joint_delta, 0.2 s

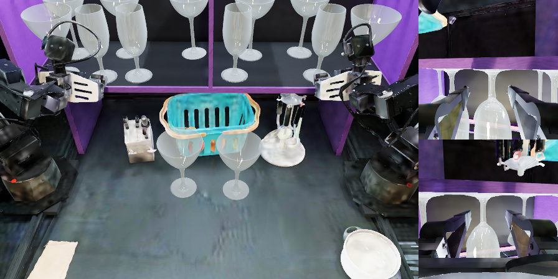R joints 27 -40 53 -71 98 107, 133 -285 281, 93 25 -27, -26 97 -1, 52. L joints -33 -39 53 70 102 -108, 120 290 278, 93 -27 -26, 28 96 1, 51. Camera -635 2 745, 75 0 -66, 1 -100 1

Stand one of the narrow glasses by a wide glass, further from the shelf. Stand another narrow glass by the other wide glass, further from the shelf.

R498507496491492498501 L503509494507496507501
